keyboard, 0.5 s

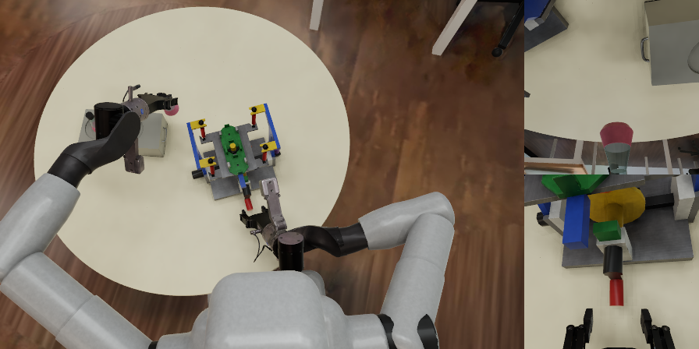R -40 1107 274, -36 74 57, 93 25 26, 52. L -281 939 550, 20 73 65, -97 6 23, 20. Camera 1176, -2 94 33, 100 2 0

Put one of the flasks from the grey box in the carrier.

L> d145 r25 s73 k2 e14 j4 x20
